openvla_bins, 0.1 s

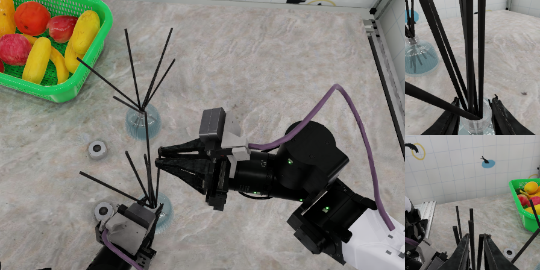R -50 32 496, -99 -15 6, 17 -83 53, 13. L -91 127 640, 44 -66 61, 88 46 -13, 28. Camera 708, 9 -45 -89

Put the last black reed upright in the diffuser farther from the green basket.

136 127 121 127 129 128 35 128 128 128 128 128 128 50
